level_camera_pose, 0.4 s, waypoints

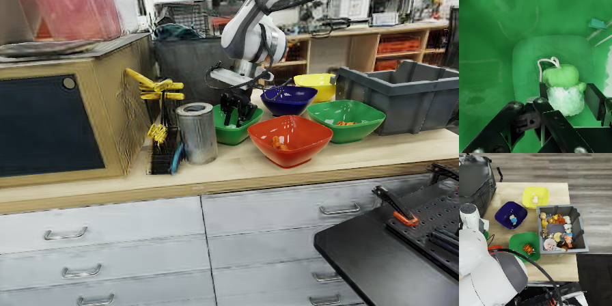R -15 360 844, -29 95 -9, -77 -18 62, 46. Camera 402, -3 49 87, 100 7 0
R496590461471595491423482562046

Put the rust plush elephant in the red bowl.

R494590462468594491425481564053
